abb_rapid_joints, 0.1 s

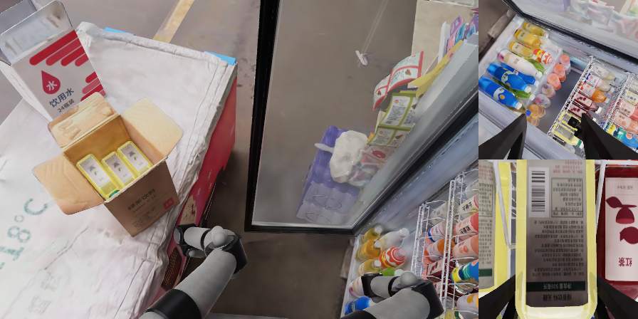R joints -54 47 -118 -67 10 66 -30, 202 -582 -5, -25 -84 -48, 96 -29 0, 58. L joints -50 -40 127 -71 -110 49 -92, 374 50 -40, 35 -82 -45, 46 -27 85, 49. Camera 32 31 1178, 48 2 -87, 6 -100 1
T_ROB_R: MoveAbsJ [-53.9,46.7,-117.5,-67.1,10.1,66.5,-29.6], vmax, fine, tool0;
T_ROB_R: g_MoveTo 57.6;
T_ROB_L: MoveAbsJ [-50.0,-40.1,127.4,-70.6,-110.1,48.9,-91.5], vmax, fine, tool0;
T_ROB_L: g_MoveTo 49.0;

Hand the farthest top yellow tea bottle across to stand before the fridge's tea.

T_ROB_R: MoveAbsJ [-53.6,46.7,-117.7,-66.7,10.1,66.6,-30.3], vmax, fine, tool0;
T_ROB_R: g_MoveTo 23.0;
T_ROB_L: g_MoveTo 48.0;
